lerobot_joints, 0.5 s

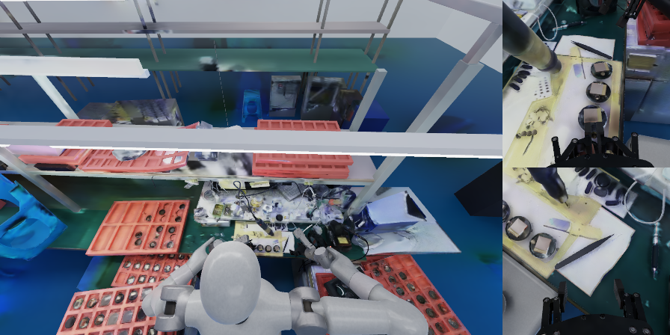R joints -19 90 -23 -117 65 17 5, 335 -289 73, 44 37 -82, 63 -78 -1, 59. L joints -12 33 47 -95 -14 14 -36, 339 -41 50, 20 -84 -50, -97 -23 0, 6. Camera -56 -49 1276, 65 3 -76, 3 -100 -1
{"right_j1.pos": -19.2, "right_j2.pos": 90.3, "right_j3.pos": -22.7, "right_j4.pos": -116.6, "right_j5.pos": 64.6, "right_j6.pos": 17.5, "right_j7.pos": 4.9, "right_grip.pos": 84, "left_j1.pos": -11.5, "left_j2.pos": 32.6, "left_j3.pos": 46.7, "left_j4.pos": -95.3, "left_j5.pos": -13.9, "left_j6.pos": 14.3, "left_j7.pos": -35.9, "left_grip.pos": 9}

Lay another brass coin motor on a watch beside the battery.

{"right_j1.pos": -19.2, "right_j2.pos": 90.3, "right_j3.pos": -22.7, "right_j4.pos": -116.6, "right_j5.pos": 64.6, "right_j6.pos": 17.5, "right_j7.pos": 4.9, "right_grip.pos": 85, "left_j1.pos": -12.7, "left_j2.pos": 28.2, "left_j3.pos": 49.0, "left_j4.pos": -89.2, "left_j5.pos": -11.8, "left_j6.pos": 12.0, "left_j7.pos": -35.0, "left_grip.pos": 0}
